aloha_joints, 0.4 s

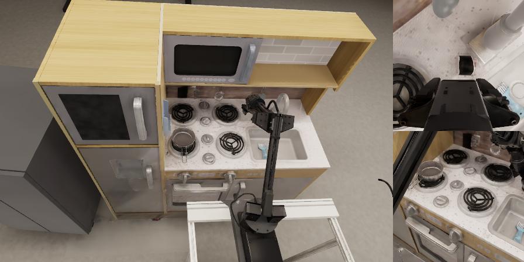R joints -9 49 -15 -19 38 44, 463 -109 128, 29 -26 -92, -65 -76 1, 47. Camera -194 257 940, 58 -11 -81, -9 -99 8
[-0.153, 0.849, -0.267, -0.336, 0.667, 0.775, 0.93]

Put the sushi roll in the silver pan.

[-0.184, 0.890, -0.303, -0.377, 0.636, 0.808, 0.95]
